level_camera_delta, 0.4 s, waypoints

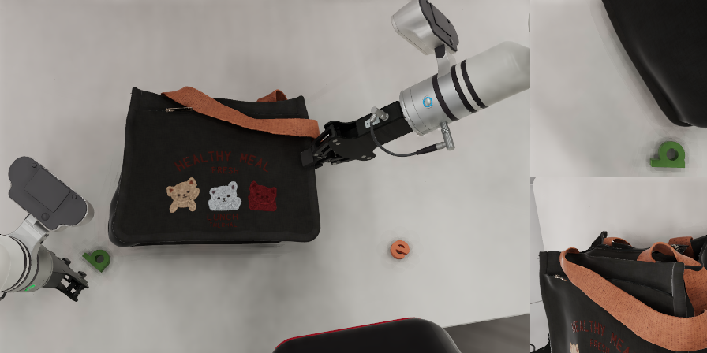R 59 907 267, -78 58 -22, 60 80 -2, 8. L -250 977 137, 8 99 10, 78 0 -63, 21. Camera 1038, 0 97 26, 100 0 0

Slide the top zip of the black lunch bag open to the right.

R501501500500500500492 L521545526502503499524
